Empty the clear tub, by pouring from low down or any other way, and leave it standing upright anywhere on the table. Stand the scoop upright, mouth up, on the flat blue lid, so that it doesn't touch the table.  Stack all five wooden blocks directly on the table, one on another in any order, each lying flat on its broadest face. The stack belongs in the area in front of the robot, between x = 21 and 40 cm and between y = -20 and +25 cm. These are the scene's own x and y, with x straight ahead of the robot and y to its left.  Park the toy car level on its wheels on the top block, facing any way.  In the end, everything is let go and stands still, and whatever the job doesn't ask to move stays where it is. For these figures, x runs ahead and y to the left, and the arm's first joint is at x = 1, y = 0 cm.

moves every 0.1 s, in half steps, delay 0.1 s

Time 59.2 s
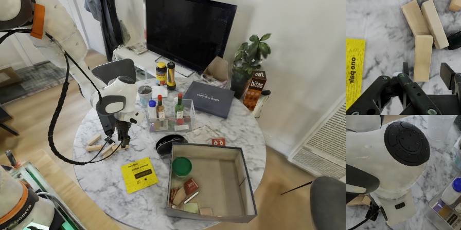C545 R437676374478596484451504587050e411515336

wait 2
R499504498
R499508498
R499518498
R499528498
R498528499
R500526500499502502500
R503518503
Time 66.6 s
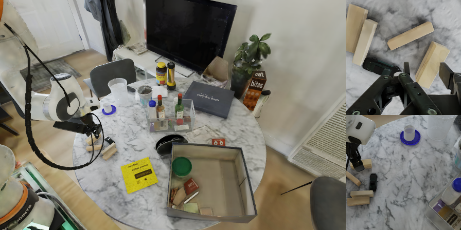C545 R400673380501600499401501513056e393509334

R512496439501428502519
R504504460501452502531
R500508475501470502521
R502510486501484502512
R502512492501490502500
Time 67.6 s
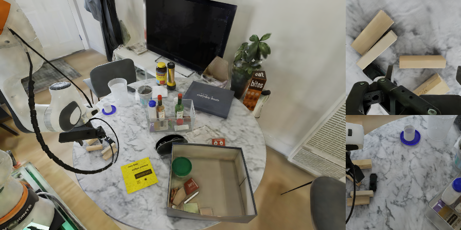C545 R401675372500600499402500483088e396509334

hold
hold
hold
hold
hold
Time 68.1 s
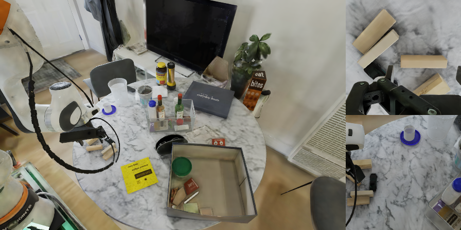C545 R402675372501600500402500481088e396509334

hold
R500504500
R500508500
R500520500
R498530499499498502500
R498540499
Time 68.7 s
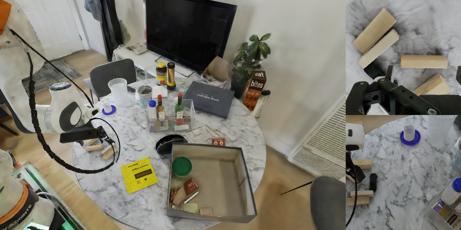C545 R402676372500600500402500480088e397510335

R500546500
R501542502
R503536503
R503524505
R503514505
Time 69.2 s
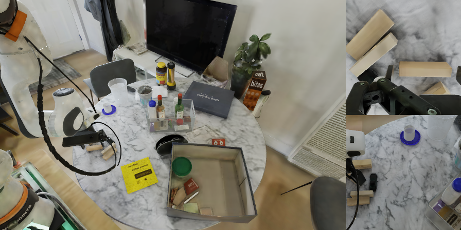C545 R401682372500600500402500480088e397514340

R501508504
R501504504
R499504502
R499504502
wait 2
R499502502500500500460
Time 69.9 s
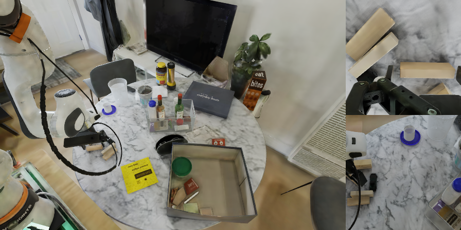C545 R402683372500600500402500480088e398515342

R500500500500500500460
R500500500500500500460
R500498500500500500460
R501500498500500500460
R501500498500500500460
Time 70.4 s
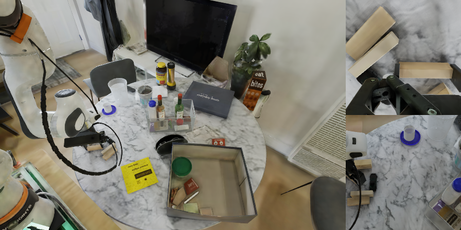C545 R402683372500600500402500479071e398516342

R500496500500500500460
R498492499
R498480499
R500468500
R501450498
R499436496
R498424491493498496490
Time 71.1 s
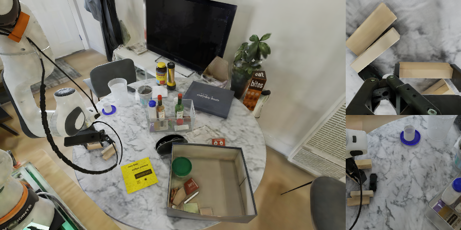C545 R402681374500600501402500478071e397513339

R497418489489496495490
R494420492480492489490
R491424496473488485490
R489436503465482476490
R491446510458478470490
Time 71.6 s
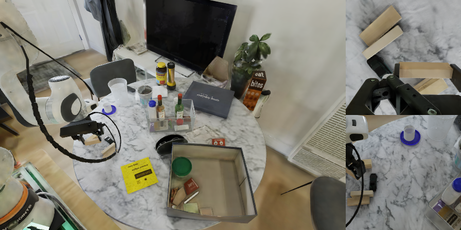C545 R402671374506599491404503472071e394507330

R493462517448472463490
R496476524441468457490
R494486530436464454490
R491498535432462451490
R488506536430460451490
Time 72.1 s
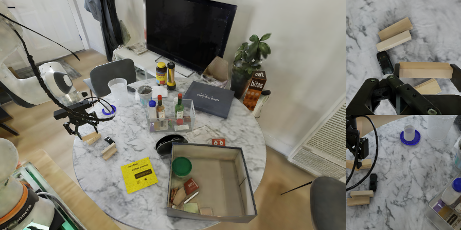C545 R400664376536585462416511447071e384510335

R488510536428460450490
R488512536433464455490
R487510534436466460490
R488510530445472467490
R489510526452478471490
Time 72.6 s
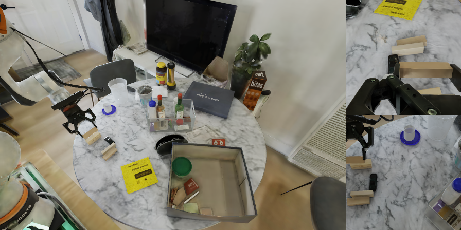C545 R399665381565556448433509426071e372526351

R489510520462484478490
R490512516469488484490
R489512510478494490490
R491510504483498495490
R489508501488500499490
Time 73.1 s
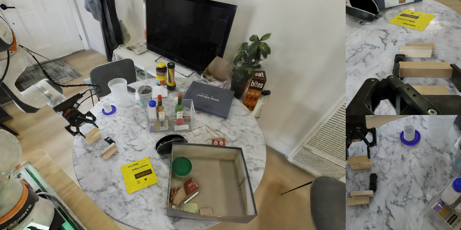C545 R399669384577537448442503418071e364541359

R490506499490502499490
R490500497492502500490
R489498495492502500490
R489494493492502500490
R489490493492502500490
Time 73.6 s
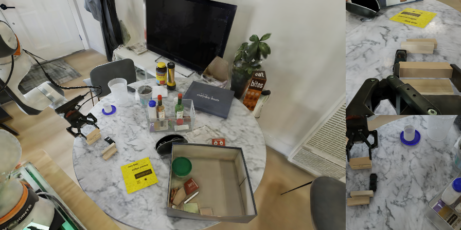C545 R399672385577536448443503418071e363545360

R489488493494502500490
R489486493494502500490
R489486493494502500490
R489486493494502500490
R489488493494502500490
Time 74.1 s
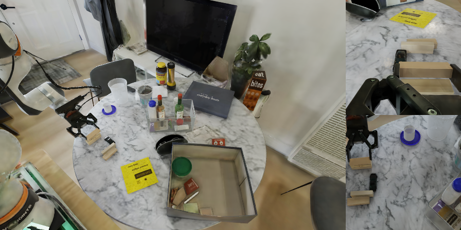C545 R399672385577535447443502418071e363545361

R491492494
R493496494
R497500495
R499502496
R501502496
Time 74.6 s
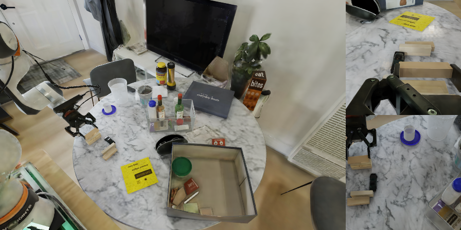C545 R398671384578533447443500418071e363545361

hold
hold
hold
R496500499
R496500499
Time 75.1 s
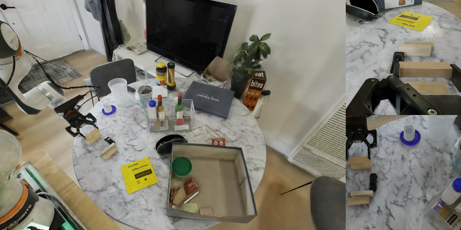C545 R398671384577534446442500418071e364545361

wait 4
R500502500
R500504500
R498510501
R498514501
R497520503
R495526503
R497526503
R497526503
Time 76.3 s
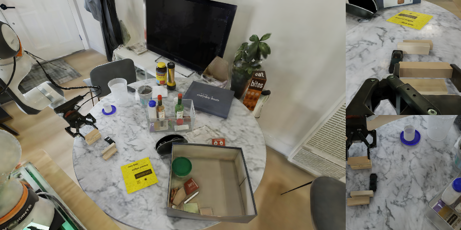C545 R397672384577534445442500418071e363546361

R497520503
R497518503
R497514503
R499512504
R499512504
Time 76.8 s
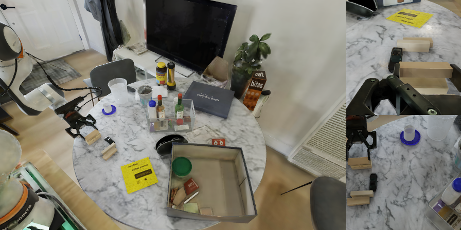C545 R397673384577534445442499418071e363548362

R499512502
R499510502
R499510502
R499506502
R499504502
hold
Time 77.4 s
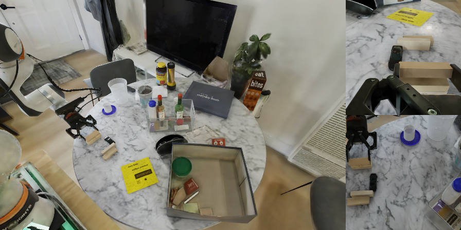C545 R397675384577534445442499418071e363549362

hold
hold
R500498500502500501517
R500498500500500500517
R500496500500500500517
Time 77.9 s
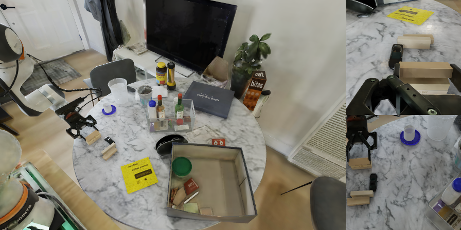C545 R397675384577534446442500418077e363549362

R501496498500500500512
hold
hold
hold
hold
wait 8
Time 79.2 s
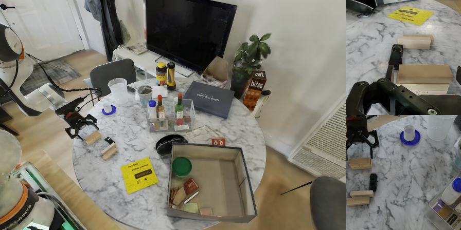C545 R397675384577534446442500418088e363548362

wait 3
R499498502
R499494502
R501486502
R502480501
R505474495503500505500
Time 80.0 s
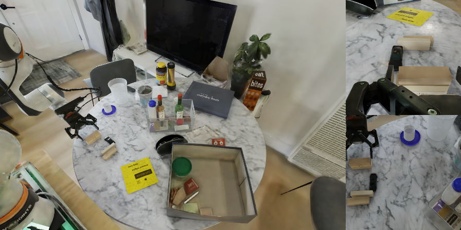C545 R397674384577534446442500418088e363547361

R508472492506500508500
R516474486510498517500
R524476481515498523500
R534480474520498532500
R543482470525498540500
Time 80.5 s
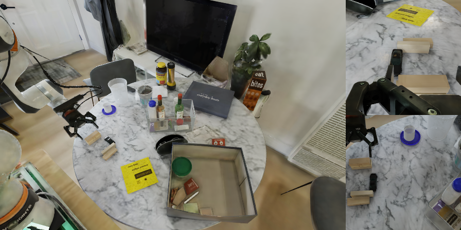C545 R398670383573544448442500419088e367537357

R553488464531498547500
R560492460534494552500
R564494455537492555500
R563496450539492558500
R561494450539490558500
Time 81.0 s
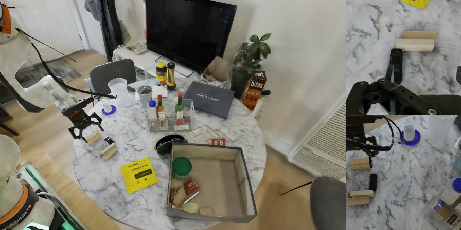C545 R408672377554574460440501420088e381519346

R558494451539490558500
R555494455539490558500
R553494456539490556500
R549498463536490551500
R546502467534488544500
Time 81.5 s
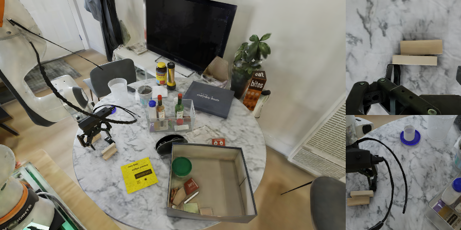C545 R418673368522596483440499420088e397508332

R540508475528488536500
R534514482523490531500
R525516490519490524500
R518522496513490520500
R510526503509492513500
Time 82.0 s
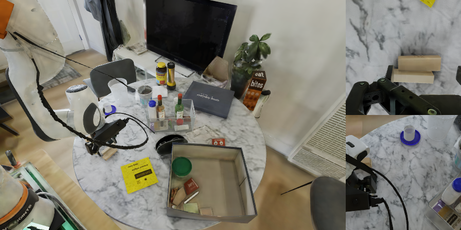C545 R423673363505600497442500419088e408508327

R504528507506492510500
R501526513503492505500
R498524514501492504500
R502520515501492502500
R504518518501492502500
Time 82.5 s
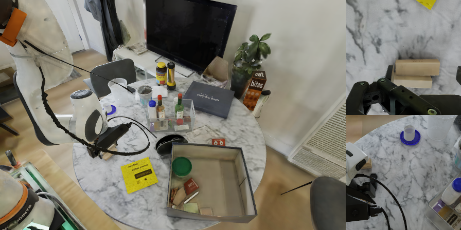C545 R424676361501600500442500419088e412509327

R506516518501492502500
R506514516502492501500
R508514517502492501500
R506514516502492501500
R507514512500494500500
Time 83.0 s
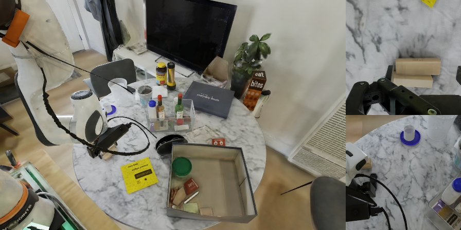C545 R424676362500600501443501418088e413510328

R506510510
R503506505
hold
hold
R496496499
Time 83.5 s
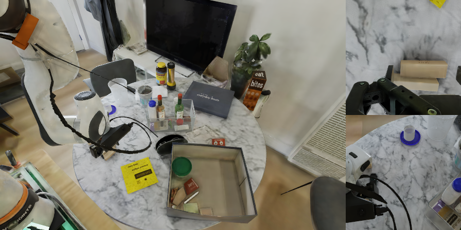C545 R425678363500600500444500417088e414512330

R498496499
R498496499
R498496499
R498496499
R498496499
R498496499
R498496499
R498496499
R499496498
R499496498
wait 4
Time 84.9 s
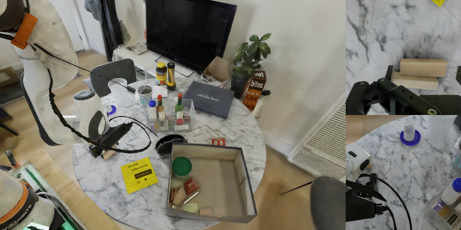C545 R424678363500600501445501416088e414512330

hold
hold
hold
hold
R502504501
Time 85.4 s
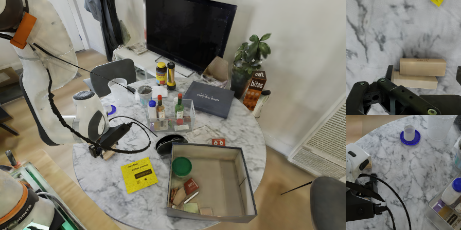C545 R424678363500600501444501417088e414511330

R502508499
R502518499
R505528497
R502538499
R502546499499498502500
R504544501
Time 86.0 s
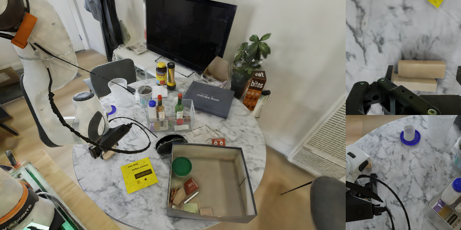C545 R424679362501600500445500417088e413513332

R507540504
R509532506
R508524508
R508520508
R508516508
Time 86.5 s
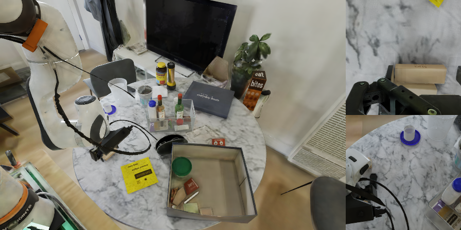C545 R424682362500600500445500416088e414516336

R509516506
R507516506
R505516503
R503512503
R501508502500500500460
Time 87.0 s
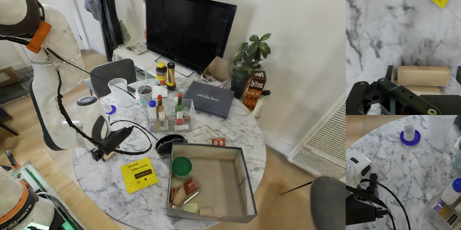C545 R424684363500600500445500417088e414517337

R501502502500500500460
R500498500500500500460
R500496500500500500460
R498496499500500500460
R499496498500500500460
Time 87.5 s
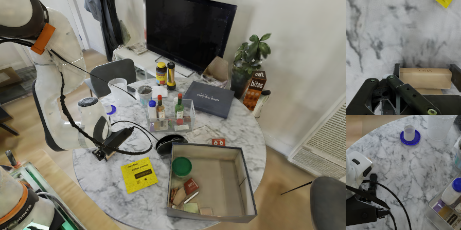C545 R425685363500600500445500416072e414518338

R499496498500500500460
R499496498
R501496498
R501496498
R501496498
R501496498
R501496498
R501496498
R501496498
R499496498
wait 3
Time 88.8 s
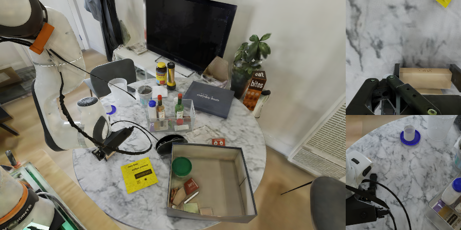C545 R424684363500600500445500416072e414518338

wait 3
R502496501
R502490501
R502474499
R501458498
R498438499
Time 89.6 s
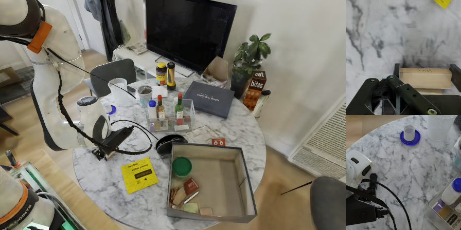C545 R425682363500600500445500416072e414515334

R498422499
R488418507
R480420511
R457438528498500499490
R435456541
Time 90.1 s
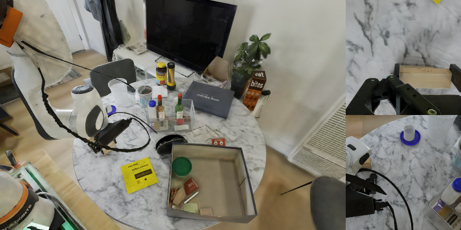C545 R423670366500600501444501417072e413507322

R409474563498500499490
R391488577499502502490
R389496582
R393500585498506501490
R414508575498506501490
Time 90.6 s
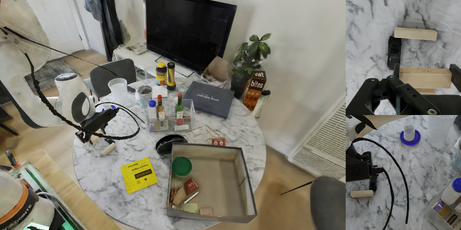C545 R408666375501600501444501417072e406504321

R429518564497506503490
R451530545497504503490
R470540529497504505490
R482544520
R488546515
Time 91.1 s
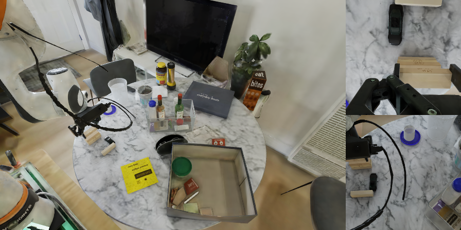C545 R399667382501600500442501419072e403506326

R487542517
R485536519
R482528520
R482522520
R484516521
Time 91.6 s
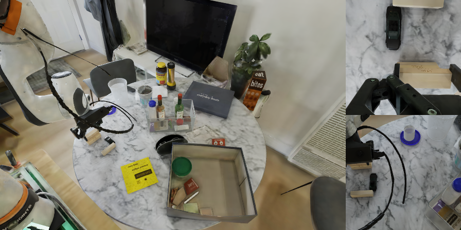C545 R399671382501600498441500419072e405508330

R484514521
R485514519
R483514518
R486514515
R489510510
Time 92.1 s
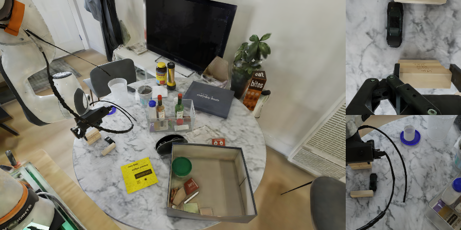C545 R398672383501600499442500419071e405509331

R496506507
hold
hold
hold
R501496498
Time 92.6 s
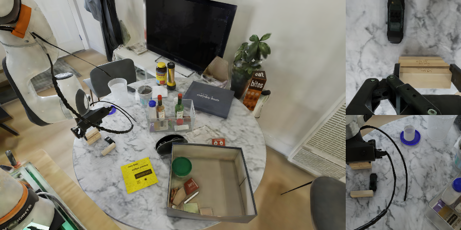C545 R397673385499600500442499419071e405511333

R501496496
R501496496
R501496496
R501496496
R501496496
R501496496
R501496496
R501496496
R501496498
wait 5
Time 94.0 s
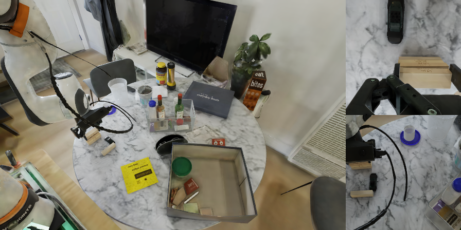C545 R397673385500600500442500419071e405510333

hold
R500502500500500500517
R500502500500500500517
R500502500500500500517
R500502500500500500511
hold
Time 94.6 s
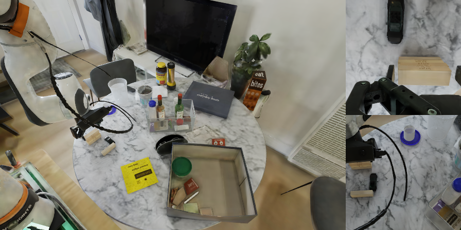C545 R397673385500600500442500419088e405510332

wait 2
R498496499
R498490499
R507482496
R515474490
R543474472
R568476454
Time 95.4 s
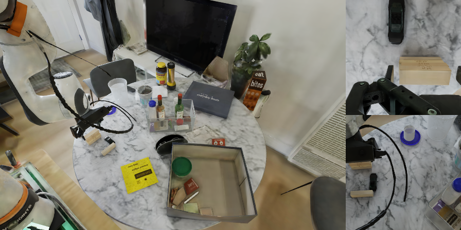C545 R399671384499600501441500419088e406509330

R595486436498502499500
R611494426
R598506433
R585516444502500501500
R553522462
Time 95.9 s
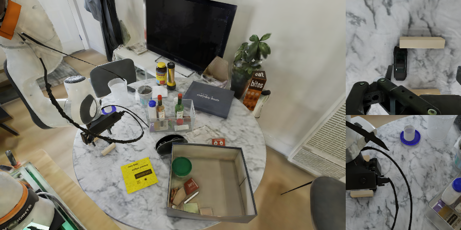C545 R418671372500600499439500421088e410507325

R528528480
R508528494
R498528501
R494522507
R497518510
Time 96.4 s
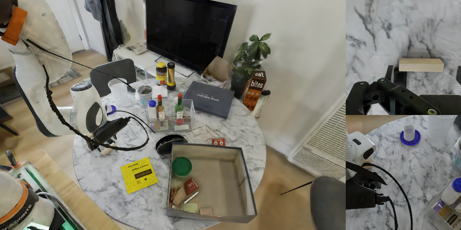C545 R421673369500600500439500421088e413508325

R501514511
R503512511
R501510511
R501510511
R500510508
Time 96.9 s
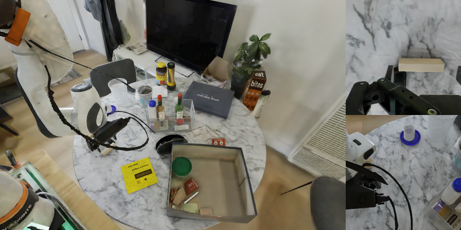C545 R421674369500600500440500420088e413509327

R500508506
R501506502
hold
hold
hold
